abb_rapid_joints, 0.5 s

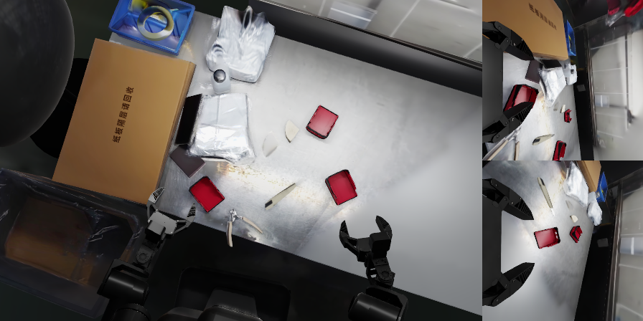R joints 18 -21 -22 -146 -6 72 38, 400 -323 114, 73 25 -63, 33 -94 0, 94. L joints 43 20 7 -146 12 28 -5, 370 220 111, 91 -24 -35, -28 -96 -7, 94. Camera 315 15 1502, 13 3 -99, 19 -98 -1
T_ROB_R: MoveAbsJ [18.2,-21.0,-22.5,-145.7,-6.3,72.4,37.7], vmax, fine, tool0;
T_ROB_R: g_MoveTo 94.4;
T_ROB_L: MoveAbsJ [42.7,19.8,7.3,-146.1,12.0,28.2,-4.8], vmax, fine, tool0;
T_ROB_L: g_MoveTo 94.4;

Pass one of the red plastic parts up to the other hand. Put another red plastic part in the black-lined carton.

T_ROB_R: MoveAbsJ [-3.4,-38.1,-0.6,-120.1,-7.9,65.7,44.6], vmax, fine, tool0;
T_ROB_L: MoveAbsJ [29.0,48.5,7.8,-143.9,12.3,41.1,-24.1], vmax, fine, tool0;
